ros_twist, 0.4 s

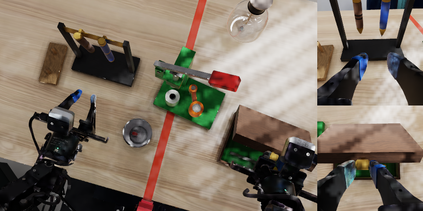R 244 -228 134, 62 -8 -78, -11 -99 1, 18. L 275 184 86, 98 -6 -17, -6 -100 0, 27. Camera 135 -21 818, 21 6 -98, 27 -96 0

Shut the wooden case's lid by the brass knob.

right_twist: {linear: {x: -0.063, y: 0.008, z: -0.095}, angular: {x: 0.02, y: 0.04, z: -0.01}}
right_gripper: {position: 0.000}
left_twist: {linear: {x: 0.000, y: 0.000, z: 0.000}, angular: {x: 0.00, y: 0.00, z: 0.00}}
left_gripper: {position: 0.028}
